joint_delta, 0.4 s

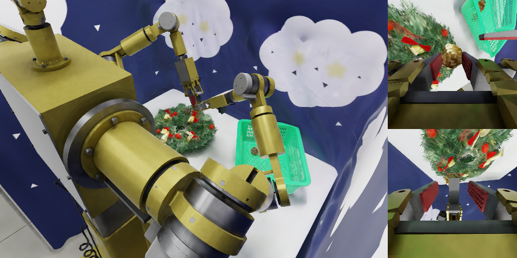R joints -53 95 -135 93 47 -73 -23, 512 44 217, 14 78 -62, -98 17 0, 56. L joints -141 -97 124 -72 -52 100 -39, 518 89 187, -10 -49 -86, -16 -85 50, 36. Camera -141 -504 813, 56 52 -65, 68 -73 0

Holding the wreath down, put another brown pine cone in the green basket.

R497529466439479551492502 L500499504494502501494490
